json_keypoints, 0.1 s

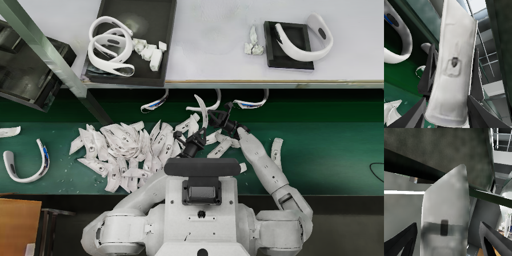R 512 -41 235, 33 81 49, 25 42 -87, 67. L 423 -16 229, 88 -45 -16, -8 -46 88, 43. Camera 16 15 1386, 34 1 -94, 0 -100 -1
{"right": {"points": [472.3, -138.1, 176.7, 501.0, -59.5, 273.1, 522.5, -22.5, 197.2]}, "left": {"points": [318.0, 38.4, 247.4, 420.9, -30.4, 256.5, 426.0, -1.1, 200.7]}}

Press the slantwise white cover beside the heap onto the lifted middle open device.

{"right": {"points": [472.1, -137.6, 176.1, 500.0, -59.5, 273.4, 522.6, -22.0, 196.8]}, "left": {"points": [317.9, 38.1, 247.4, 421.2, -28.4, 252.2, 425.5, -3.5, 204.9]}}
